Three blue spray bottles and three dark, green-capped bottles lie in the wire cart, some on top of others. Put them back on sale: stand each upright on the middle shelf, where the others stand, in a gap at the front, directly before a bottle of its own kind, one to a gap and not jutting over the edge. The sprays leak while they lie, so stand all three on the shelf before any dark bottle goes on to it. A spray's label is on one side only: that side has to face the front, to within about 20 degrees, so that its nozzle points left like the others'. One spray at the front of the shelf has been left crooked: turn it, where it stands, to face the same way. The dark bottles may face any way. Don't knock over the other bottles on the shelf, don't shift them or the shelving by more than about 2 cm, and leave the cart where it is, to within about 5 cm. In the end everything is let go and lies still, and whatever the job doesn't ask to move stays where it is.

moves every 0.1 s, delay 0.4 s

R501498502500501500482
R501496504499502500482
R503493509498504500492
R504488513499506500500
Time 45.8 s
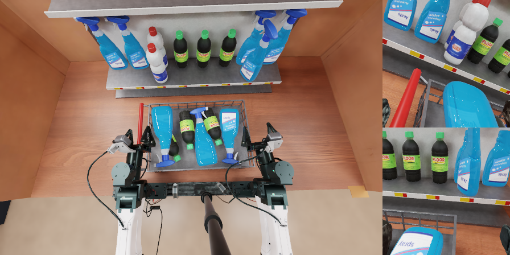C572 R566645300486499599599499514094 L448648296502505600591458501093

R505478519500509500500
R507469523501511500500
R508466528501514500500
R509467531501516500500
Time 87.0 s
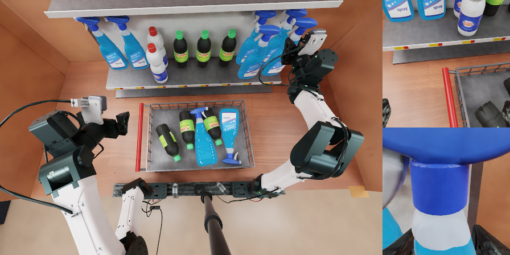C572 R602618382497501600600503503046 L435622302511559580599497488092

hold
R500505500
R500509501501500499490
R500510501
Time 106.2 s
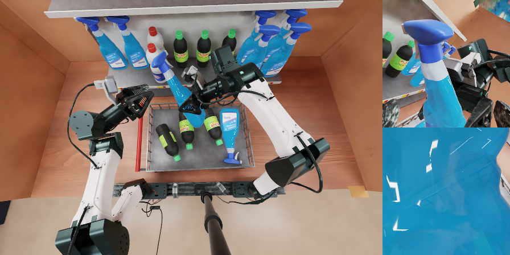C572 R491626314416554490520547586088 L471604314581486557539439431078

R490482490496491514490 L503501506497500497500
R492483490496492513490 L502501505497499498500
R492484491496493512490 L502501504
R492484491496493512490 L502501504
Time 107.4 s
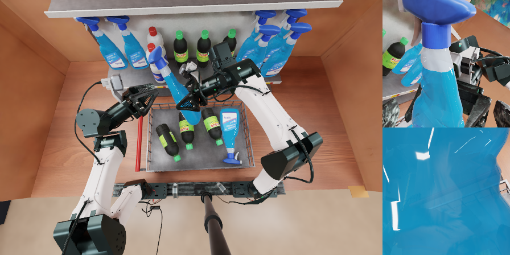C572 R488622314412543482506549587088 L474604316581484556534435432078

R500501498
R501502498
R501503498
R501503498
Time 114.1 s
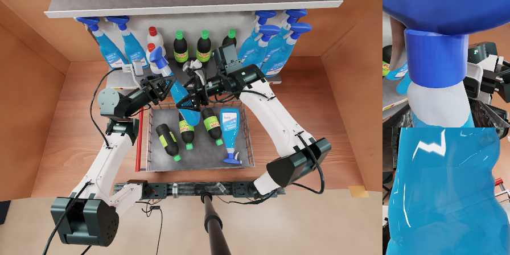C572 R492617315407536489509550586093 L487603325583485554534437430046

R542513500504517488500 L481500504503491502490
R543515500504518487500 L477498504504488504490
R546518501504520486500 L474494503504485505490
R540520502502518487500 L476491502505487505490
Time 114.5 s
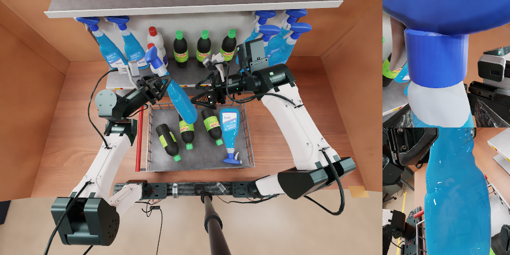C572 R507611314408539504524549584093 L481605328578486561541438433046

R541521503502519487500 L474490502507486507490
R544523502501521486500 L472492503506485508490
R540523503501519487500 L477493501506488507490
R542521504501520487500 L475491502507487508490
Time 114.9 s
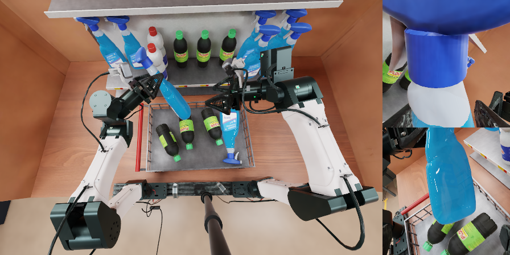C572 R519610313413544520540542581093 L472606331567489573554441440046

R546522504501521487500 L472493502507486508490
R542522505500519488500 L476494502506488507490
R543521503500520488500 L472496504507487507490
R546522502500521488500 L468497505508486508490
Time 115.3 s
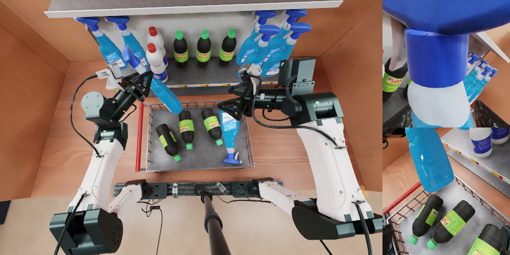C572 R531612311421549536556535575093 L463606333555491583568447450046

R542522502500519488500 L472497504507488507490
R543520502500519488500 L470498507508488507490
R545521501500520488500 L468502509508488506490
R543522501500519488500 L470505511507489505490
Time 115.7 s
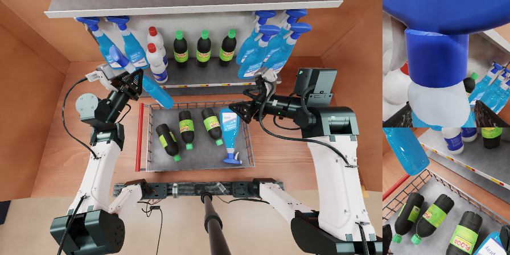C572 R541613311430552549569529567093 L453607335542491590578453459046

R543521500500519488500 L467510512506488505490
R546520500501520487500 L465510512507487505490
R543520500500518488500 L468508510506489505490
R544519498501519488500 L466509511506487504490
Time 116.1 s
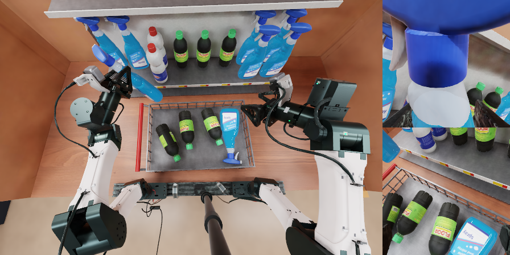C572 R552615310443555562581522554093 L441607338527485595587462469046

R547520497501520488500 L465508512507486504490
R542520497499519489500 L471507511506488504490
R542519497499518488500 L468508514504485504490
R544519498499519488500 L467505516504483504490
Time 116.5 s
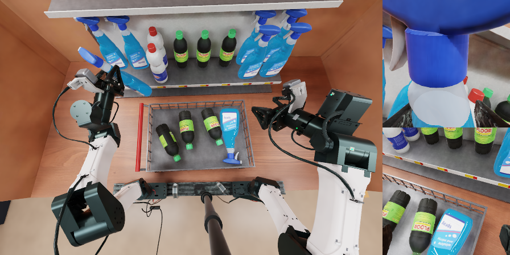C572 R565616308460555574591514539093 L428610342511478597593468482046

R540519498498517490500 L472500514504486504490
R528517499497512492500 L471494519503484505490
R519516500496508494500 L470485524503482507490
R515516501496506495500 L478477520505486507490
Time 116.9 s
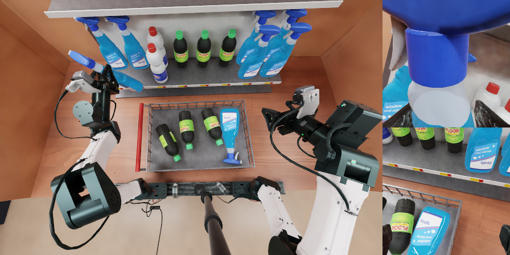C572 R574617307474554580596507527093 L419616345497477597595470496046

R515516501496506495500 L481478522502485508490
R514515501496506495500 L486481528497485508490
R514515501496506495500 L490482534493484509490
R512512501497505496500 L493480534492484510490
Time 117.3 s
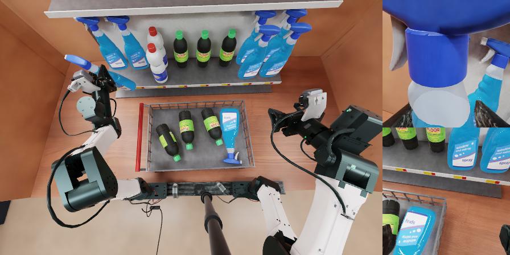C572 R577618306480554582598504521093 L407621351478481596595472517046

R509508501498504497500 L497476531491485511490
R505504501498502498500 L500477529490486512490
R502502500 L501477521494491510490
L503477519497494509490
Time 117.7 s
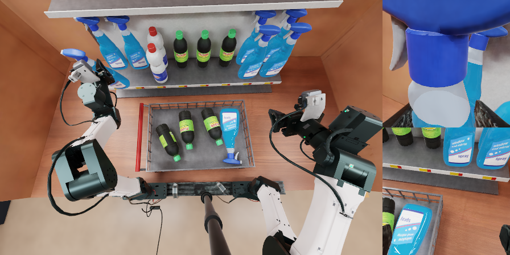C572 R580621306485556581598501518093 L403623360460495591590482539046

L504477519498497507490
L507477521499499507490
L509477520501501506490
L510476519501502505490
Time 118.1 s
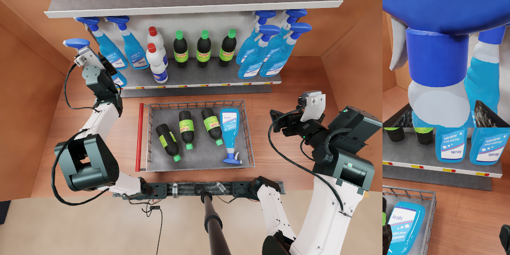C572 R581621306487557581599499516093 L401624365449504586586495552046

L510477517502502505490
R499498500 L509479515504503504490
R499498500 L509483513505504504490
R499498501 L509485511505504503490
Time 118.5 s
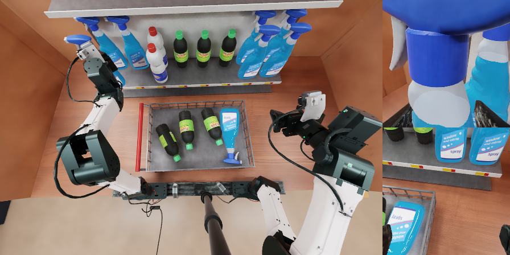C572 R581621306487557581599500516093 L401624368445508583583501555046

R499497501 L509484511505505503490
R499497500 L509484511504505503490
R499497500 L510484511504505503490
R499497500 L510484511504505503490
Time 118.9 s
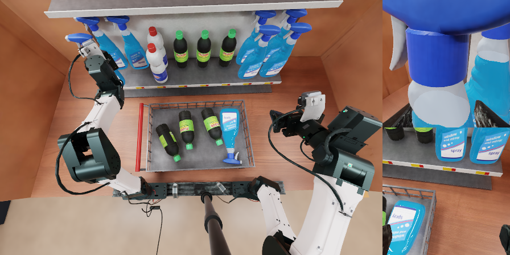C572 R581622306487558581599500516093 L401624369444508582583502556046

R500497501 L510484511504505503490
R500498501 L510484511504505503490
R499498500 L509484510504505502490
L507485507504504501490
L505488504503503501490
L503492502502502501490
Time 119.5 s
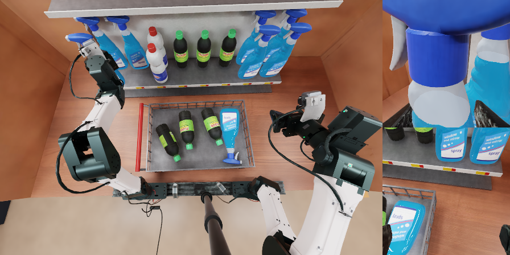C572 R581621306487557581599500516093 L401624370444507583583503556046

L501497501
L501499500
hold
hold
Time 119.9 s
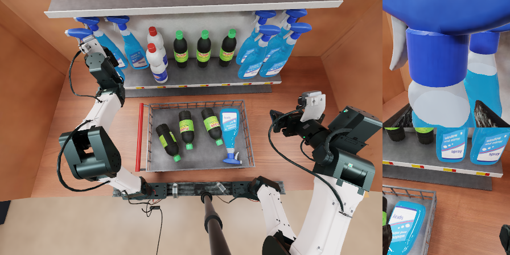C572 R581621306487557581599500516093 L403621372446503584584502554046

hold
L500503501502501500490
L501507503503501500490
L501510503
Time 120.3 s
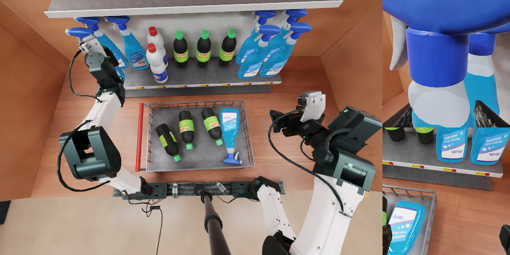C572 R581621306487557581599500516093 L403620372447503585585502553046

L500520502
L500523501497501499490
L500523500
L500523499
L500528498496500499490
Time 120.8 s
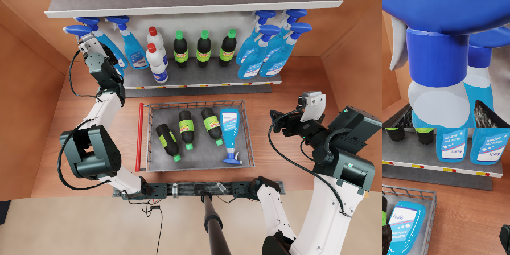C572 R581621306487557581599500516093 L403619373447498585585500553046

L500532498495500499490
L500534498494500498490
L500533498493500498490
L500529498494500498490
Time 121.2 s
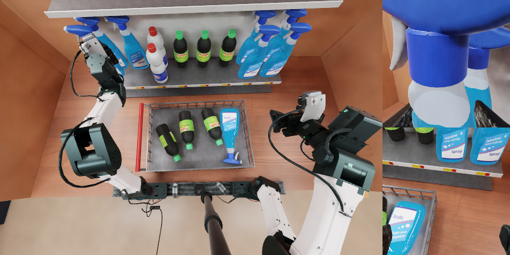C572 R581621306487557581599500516093 L404618374448494585585499552046

L500525497495500499490
L500525497495500499490
L500525497494500499490
L500527497494500498490
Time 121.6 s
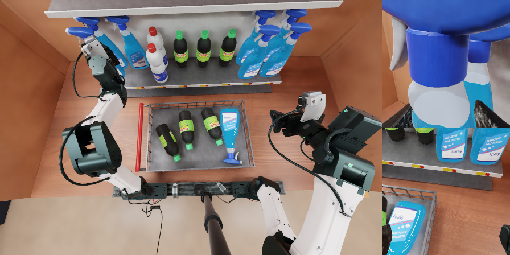C572 R581621306487557581599500516093 L404620374448495585585499552046

L499522498495500499540
L499513499497500499540
L499510499497500499538
L499512499496500499509
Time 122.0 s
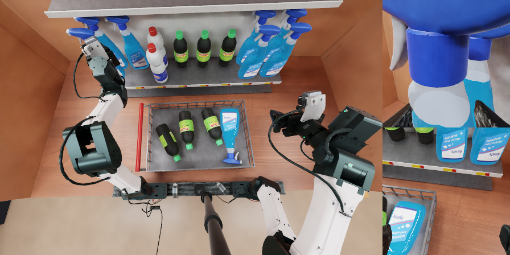C572 R581621306487557581599500516093 L404623373448497585585500552046

L499512499496500499500
L499510499497500499500
L499509499
L499507499
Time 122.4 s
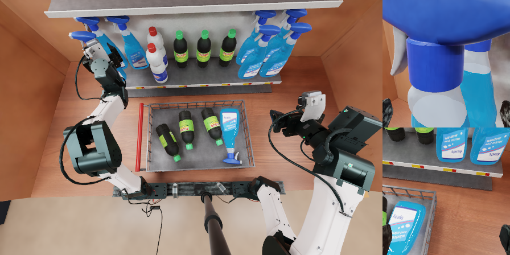C572 R581621306487557581599500516093 L404623373448496586586500552092

L499505499
L499503500
hold
hold
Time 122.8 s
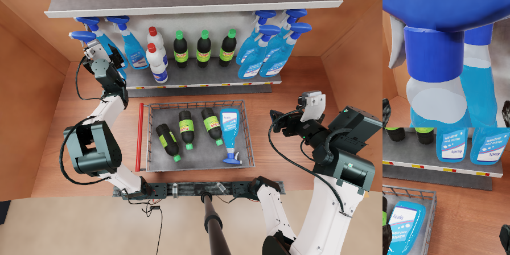C572 R581621306487557581599500516093 L404625373449498586586500551092

hold
R506500497500503500500 L502501496
R511500494500506500500 L505501492500502500500
R521500488500511501500 L510499484500504500500
R527501482500514501500 L514490477502506500500
R531501476500517500500 L520481472504508502500
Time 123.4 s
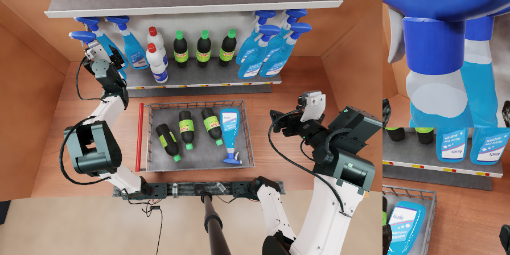C572 R582621306488557581599500515093 L404627372449500586586501551092

R532502474500518500500 L525479470503510504500
R524505480499514501500 L522483477502509505500
R525507480498514501500 L529487482499511509474
R528508477498515502500 L537491485496513513474
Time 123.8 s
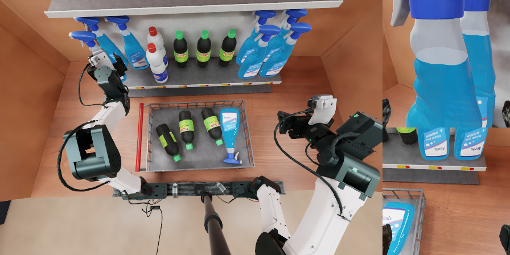C572 R592620300502556583600500497093 L408630365454503589589501546092

R523508480498513501500 L534491488496512513488
R523507480499513501500 L535491489495513515500
R526506477499515501500 L536494489494513516500
R522507480499513501500 L532496491495512514500
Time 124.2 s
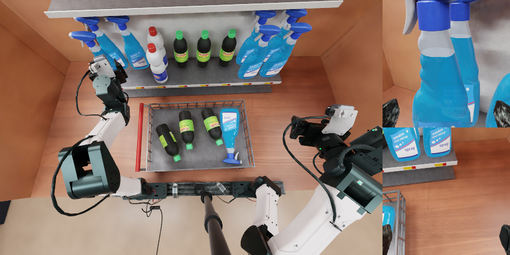C572 R601619294517556581598499480093 L415628358462503592592507538067

R522507479499513501500 L533495491495512515500
R525507477499515501500 L535497490494513517500
R522508479499513501500 L532497491496512515500
R523508478499513502500 L532496492496512516500
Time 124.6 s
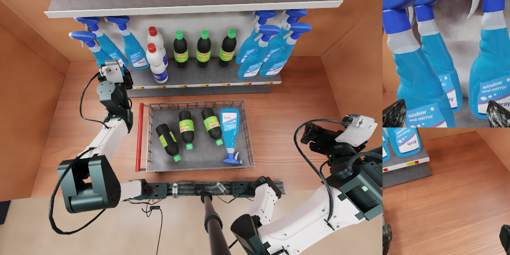C572 R611619287532556577592499462093 L426628354475506597595521524066

R527508476499515502500 L533499491495512517500
R525508479499513502500 L531499492496511515500
R527507478499514502500 L532497491497512516500
R529506474500515501500 L533499491496512516500
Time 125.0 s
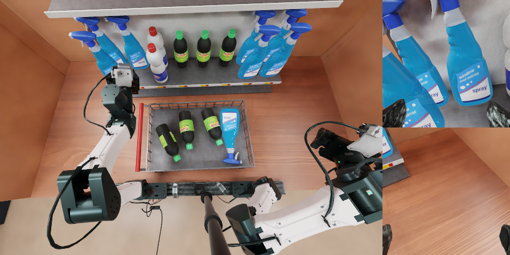C572 R619619280544555571586499448093 L434629352484509598594533512066

R527505476500514501500 L531499491497512515500
R525505476500514501500 L534499490497513517500
R526504475500514501500 L538501488495514519500
R519504481500511501500 L544503487495516521500
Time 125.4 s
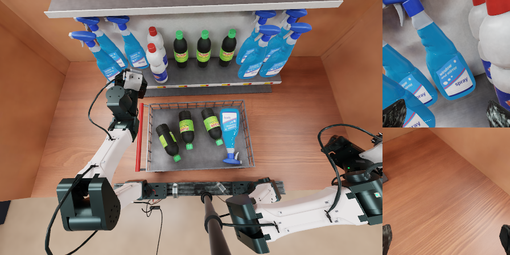C572 R628620272555556562575499434093 L443630349495516599589546497066

R510504489500507502500 L544501487496517522500
R504503494500504502500 L543500486496517522500
R503502495500504501500 L542497486497518522500
R502501495500504501500 L542491487499518521500
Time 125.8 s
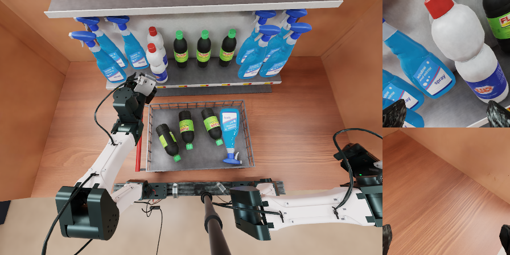C572 R637620265562556555566499425093 L455634345507524597579558480066

R502501496500503501500 L542486488501518520500
R501501497 L543482489502518520500
R501500498 L541482488502518520500
L539482488502517519500
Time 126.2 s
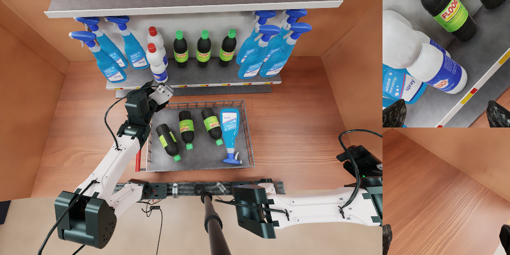C572 R638621264562557554565500424093 L469641338518540590559569457066

L538484488502517519500
L537485488502517518500
L536488488502517518500
L536493488501517519500
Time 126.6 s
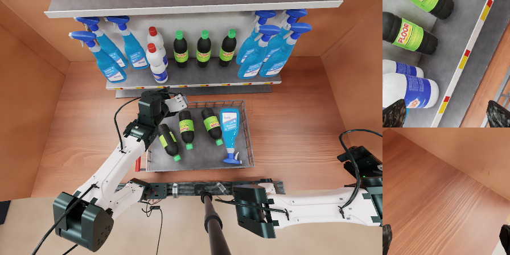C572 R638622264563557553564501423093 L483644331529552580533573441066

L536496488500517519500
L536497488500517518500
L536495488501517517500
L536496488501518517500
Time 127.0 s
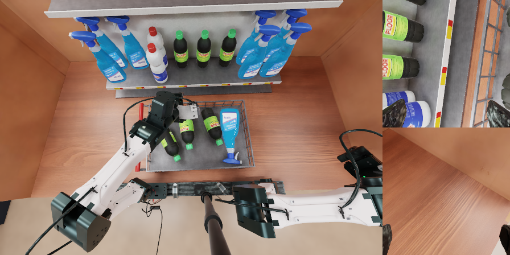C572 R638621264563557552564501423093 L495644324534562571506574433066

L536496488500518517500
L536497488500519517500
L537498487500519516500
L536499487501519516500
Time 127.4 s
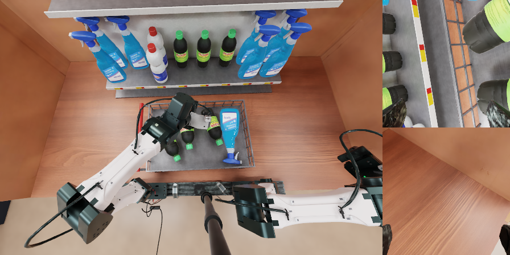C572 R638621264563557552564500423093 L507648315534575557475566429066

L536500487500519515500
L536501488500519515500
L537502488500520515500
L537504487500520515500
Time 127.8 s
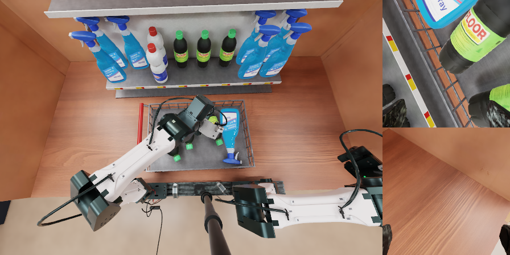C572 R638621264563557552564500423093 L516650309531583546452556432066

L536506487500520516500
L535508487500520516500
L535510487500520515500
L534513487500520515500
